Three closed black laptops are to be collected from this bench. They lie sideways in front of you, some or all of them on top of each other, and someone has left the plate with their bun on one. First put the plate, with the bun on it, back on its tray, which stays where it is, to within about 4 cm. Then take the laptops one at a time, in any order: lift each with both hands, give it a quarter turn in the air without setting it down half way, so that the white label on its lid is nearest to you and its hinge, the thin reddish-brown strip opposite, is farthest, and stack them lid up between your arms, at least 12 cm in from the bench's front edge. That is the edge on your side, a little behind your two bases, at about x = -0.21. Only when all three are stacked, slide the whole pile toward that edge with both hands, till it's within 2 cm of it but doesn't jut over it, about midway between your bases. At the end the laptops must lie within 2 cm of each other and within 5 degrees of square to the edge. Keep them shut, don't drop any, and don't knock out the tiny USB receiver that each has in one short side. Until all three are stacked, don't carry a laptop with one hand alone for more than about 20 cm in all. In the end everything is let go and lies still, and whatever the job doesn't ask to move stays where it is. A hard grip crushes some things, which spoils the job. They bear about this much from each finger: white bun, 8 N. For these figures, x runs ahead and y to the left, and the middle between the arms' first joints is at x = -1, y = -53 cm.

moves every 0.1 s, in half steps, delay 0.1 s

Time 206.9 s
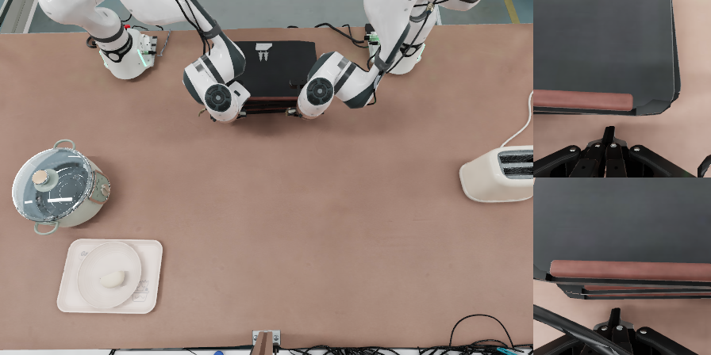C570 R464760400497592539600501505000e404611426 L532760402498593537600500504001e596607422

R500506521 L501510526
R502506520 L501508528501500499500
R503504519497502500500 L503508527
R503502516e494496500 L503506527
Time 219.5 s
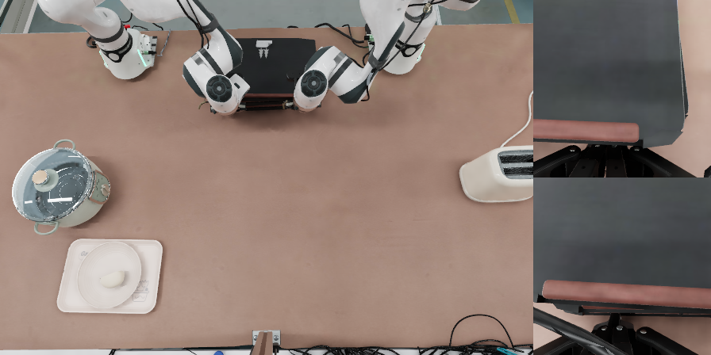C570 R463762408496592538600501506000e402610426 L530762410501593538600499502001e595607422

R489494593511504504500 L512502586512504495500
R490496594508506503500 L513502587512504495500
R490496594508506503500 L514502589512504495500
R490498594508506503500 L514500589512502495500
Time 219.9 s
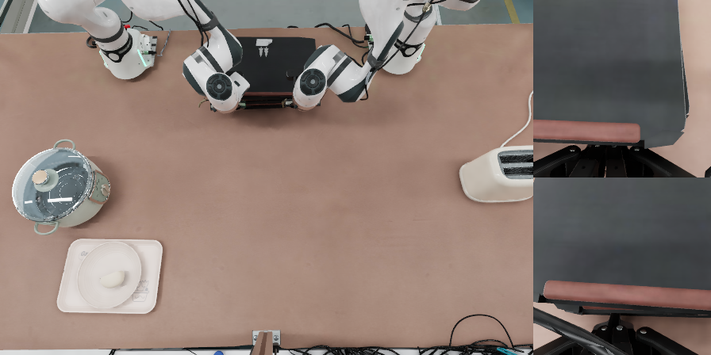C570 R463762410496592539600501507000e401609426 L530762412501592538600498501001e595607422

R490498594510506505500 L516500590512502495500
R490498594510506505500 L516500590512502495500
R489498593510506505500 L516500590512502495500
R489498593508506503500 L517498592512502495500
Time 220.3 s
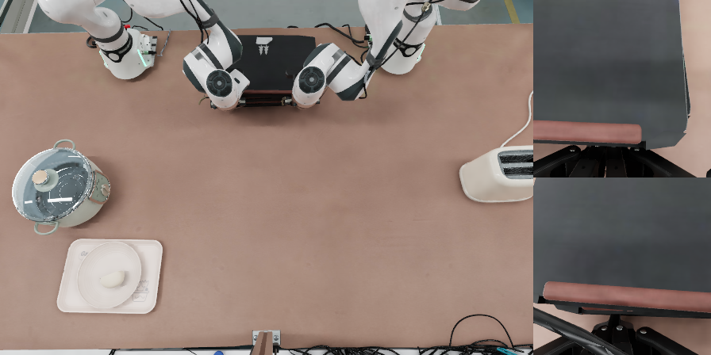C570 R463762413496592539600501507000e401609427 L530762414501592538600498501001e595607423

R489498593508506503500 L517498592510502496500
R487500594507506505500 L517498592510502496500
R487500594507506505500 L518498593510502496500
R487500594508506506500e492488515 L520496592512502495500
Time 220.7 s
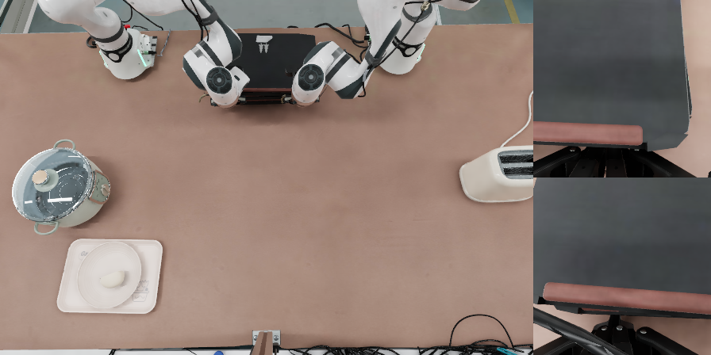C570 R463761415496592539600501507000e401608428 L530762416501592538600498501001e594607423

R487500594508506506500e491488514 L520496592512502495500
R487500591510506505500 L520494592512502495500
R485500588507506505500 L520494589510500496500
R485500585507506505500 L519494588510500496500
